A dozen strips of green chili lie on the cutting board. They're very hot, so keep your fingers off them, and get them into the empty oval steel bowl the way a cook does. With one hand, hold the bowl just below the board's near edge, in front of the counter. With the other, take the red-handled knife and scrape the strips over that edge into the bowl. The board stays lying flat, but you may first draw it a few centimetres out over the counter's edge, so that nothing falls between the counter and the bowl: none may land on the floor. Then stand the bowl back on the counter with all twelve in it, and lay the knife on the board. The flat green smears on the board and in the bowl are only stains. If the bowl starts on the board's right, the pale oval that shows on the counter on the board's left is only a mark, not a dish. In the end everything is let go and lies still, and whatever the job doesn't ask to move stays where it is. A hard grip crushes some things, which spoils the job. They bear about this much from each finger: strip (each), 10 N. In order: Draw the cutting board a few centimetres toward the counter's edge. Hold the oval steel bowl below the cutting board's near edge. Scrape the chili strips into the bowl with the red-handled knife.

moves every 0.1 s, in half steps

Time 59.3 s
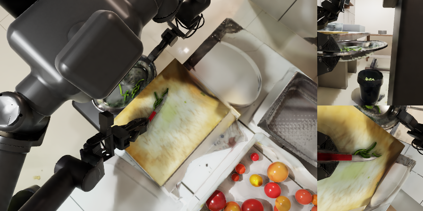C580 R491746277567559545574452453016e407652197 L490761343433521429511598519008e534667414

R422506552e455516514
R422506552e453516516
R429506548
R438506542
R445506535
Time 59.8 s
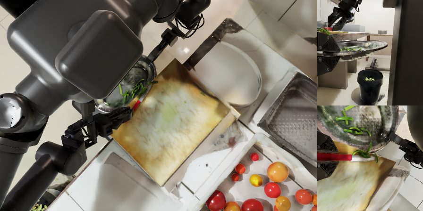C580 R474746289567559545574452453016e399656200 L490761343433521429511598519008e534667414

R450506532
R469506520
R484506507
R497502500
hold
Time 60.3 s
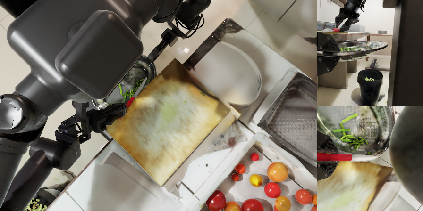C580 R469747292566559545574453452016e397657201 L490761343433521429511598519008e534667414

hold
hold
hold
hold
hold
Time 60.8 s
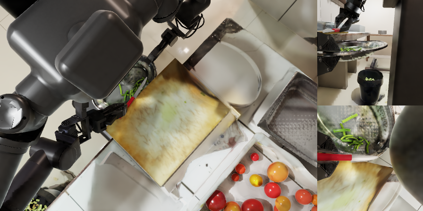C580 R469747292566560546575454452016e397657201 L490761343433521429511598519008e534667414

hold
R499496499 L514500520
R500490500 L528500542
R501480501 L548502571
R503472503 L558502586501498499493
R506472500 L561504600
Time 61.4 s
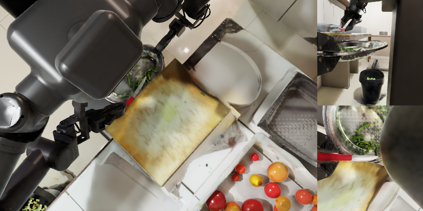C580 R468744292565560545575454452016e394654201 L500760356434520427511598517008e537664414

R508474497 L555504606503496500493
R510478496503502500490 L541504612503494500493
R511482494506504503490 L528504613501492499493
R514488492506504503490 L507504606503492500493
R518488490506504503490 L494502593503490500493
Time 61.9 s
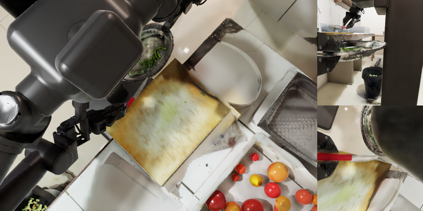C580 R470741291565561546575459449016e391651202 L509760382439521424510598518008e534663416

R521492487507506504490 L490482564503492500493
R525494486507506504490 L489464540503492500493e517464503
R525496483507506504490 L490434524501492501493e548432494
R527494482508506506490e494500503 L480414525504494504493
R530496479510508507490e496500501 L475410525504492507493
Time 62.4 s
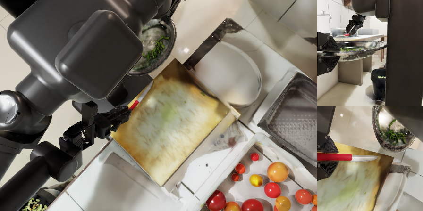C580 R475741287563562547575469442016e390650202 L509748388447521418511598518008e539653416

R534494477510510507490 L473410524504490507493
R531496477510508507490 L486424517504480507493e493436510
R531494480510508507490 L501436513503470506493e472444520
R531496477510508507490 L518468513504462504493
R531494480511508508490 L535496501501456501493
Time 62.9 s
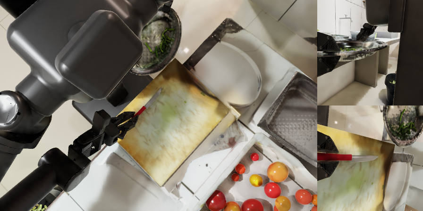C580 R481741281561563548571483432016e392650201 L511736390467522408502597522008e536642418

R531496477508508508490 L547506493499454499493
R531494480510506507490 L559506489497450494493
R528496483508506506490 L565506483497452494493
R527496482506506506490 L559506483499454496493
R524498487506504506490 L558504476499454499493
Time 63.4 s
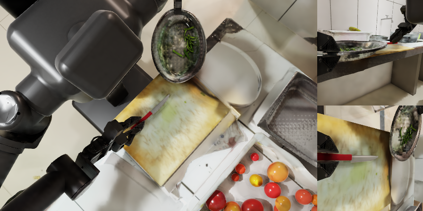C580 R487741276559564549567495426016e396649200 L525737386509522403494597521008e517642425

R521500487507504504490 L562504469499454499493
R517504492506504503490 L572502459499454499493
R513508493503502503490 L578500451499454499493e434496507
R511512497504502501490 L582498444499456499493e426500506
R511514497 L589496442497454497493
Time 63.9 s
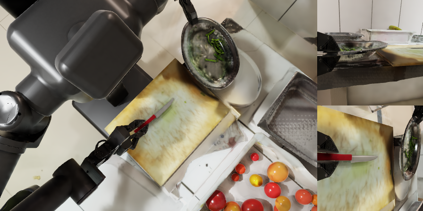C580 R490744274558564550565500424016e400650198 L544740375547523415485597518008e504641426

R506516500 L579496446497460497493
R504514501 L567498453497466497493
R504510504 L548516466497474497493
R504508504 L534534475497482497493
R504504504 L518538484499492499493
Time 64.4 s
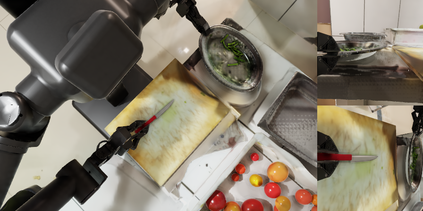C580 R491747274558564550565501424016e403652198 L557744367566522429481597513008e495647426

R503504503 L511530492
R501504501 L506518497
R500504500 L503510500
L500504500
hold
L499504501
L499504501
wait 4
R501502499499500501514 L499500501500500500514
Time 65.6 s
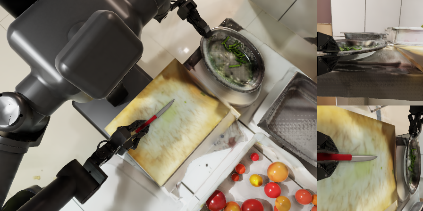C580 R491747274558563551565501424016e403652198 L558747366567521429483598512008e495651425

L499498501
R500500500499500501518 L500496500500500500513
R499498501500500500511 L501492499500500500506
R497474500500500500506 L487488516
R496450499 L472484534
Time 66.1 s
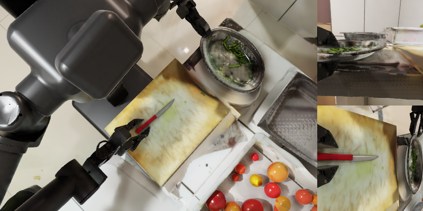C580 R490745273557565550565501424033e399651199 L556746368566521428482598513022e495650426

R487428487 L458480551
R473424473 L450476558
R479436470 L456476552
R489448475 L463478545
R497468486 L482484524
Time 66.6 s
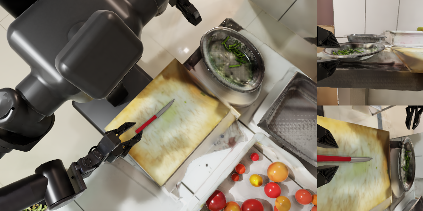C580 R484732268557565550565501424033e376648211 L545741379566522428482597513022e492643426

R506484494 L494494511
R504494501 L503494500
R503494503 L503494500
R503496503 L503494500
R503496503 L501496499
R501496501
hold
